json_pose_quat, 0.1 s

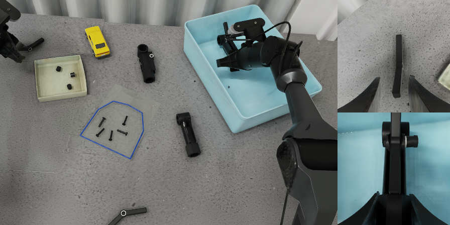R 564 -271 47, 54 13 -83, 25 -97 1, 30. L 571 309 66, 55 -20 -81, -60 -77 -21, 27. Camera 0 -3 714, 50 -10 -86, -2 -99 11
{"right": {"position": [0.564, -0.271, 0.047], "rotation": [0.034, -0.948, -0.121, -0.291], "gripper": 0.030}, "left": {"position": [0.571, 0.309, 0.066], "rotation": [0.002, -0.889, 0.339, -0.307], "gripper": 0.027}}

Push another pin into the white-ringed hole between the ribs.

{"right": {"position": [0.564, -0.268, 0.028], "rotation": [0.036, -0.949, -0.125, -0.288], "gripper": 0.027}, "left": {"rotation": [0.002, -0.890, 0.338, -0.307]}}
